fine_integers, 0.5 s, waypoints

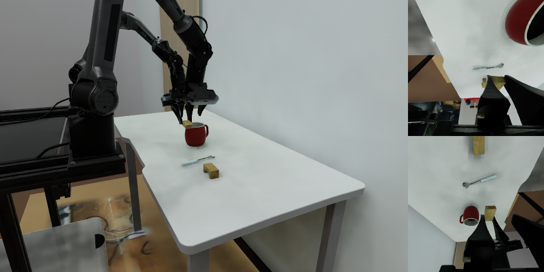R 306 -101 183, 2 36 -93, -99 13 2, 58. L 317 -22 135, 3 -33 -94, 100 -3 4, 29. Camera -33 -897 389, 42 85 -32, 90 -44 0
30602,-10072,18343,-18776,21582,3722,5772,31666,-2195,13549,20670,19839,-3075,2859

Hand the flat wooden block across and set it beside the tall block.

30764,-7924,15143,-18793,21411,3669,5744,31578,-2374,13549,20748,19774,-3205,1446
